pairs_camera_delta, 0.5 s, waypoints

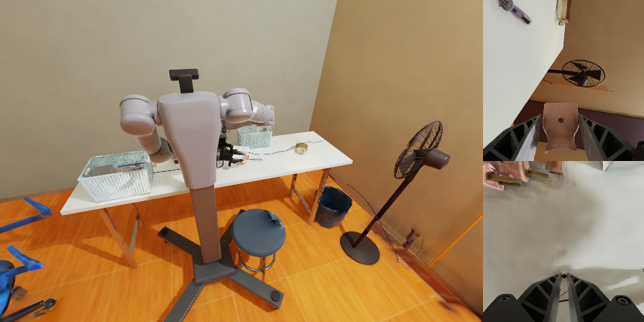R -139 -44 1371, 0 83 56, 94 19 -29, 4. L 16 -21 1252, 99 11 8, 13 -89 -44, 33. Camera 783, 0 -83 -56

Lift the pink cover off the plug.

R: position x=-12 y=+12 z=+6 rotation rx=-0.1 ry=-1.3 rz=-0.8 grip=-2 | L: position x=+1 y=+0 z=-3 rotation rx=-15.4 ry=-1.0 rz=-6.8 grip=-7
